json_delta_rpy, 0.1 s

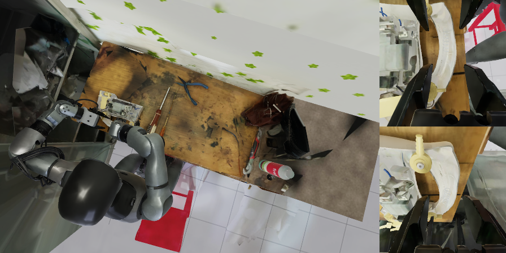R 185 143 66, 0 33 -95, -100 -2 -1, 43. L 183 208 69, -6 -64 -77, -100 7 2, 40. Camera 229 -167 940, 7 2 -100, 32 -95 0

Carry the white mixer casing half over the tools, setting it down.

{"right": {"position": {"x": 0.6, "y": -4.1, "z": 11.1}}, "left": {"position": {"x": 0.2, "y": 7.9, "z": 8.7}, "grip": 0.50}}
